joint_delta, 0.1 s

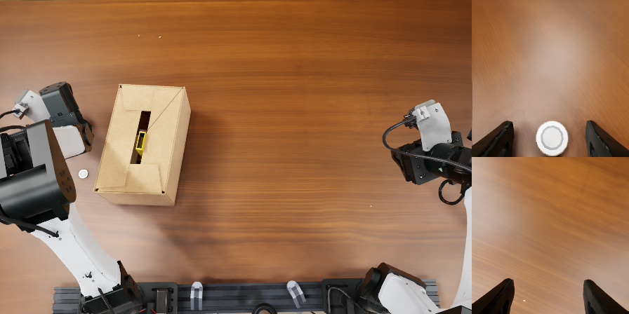R joints -25 69 55 -54 -21 -42, 269 -307 178, 46 18 -87, 35 -94 -1, 49. L joints 20 123 56 21 -32 -29, 413 485 13, 38 69 -61, 88 -48 1, 51. Camera 32 32 908, 30 -1 -95, -2 -100 0

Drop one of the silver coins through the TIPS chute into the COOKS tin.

R500500500500500500501 L500500501500500500496
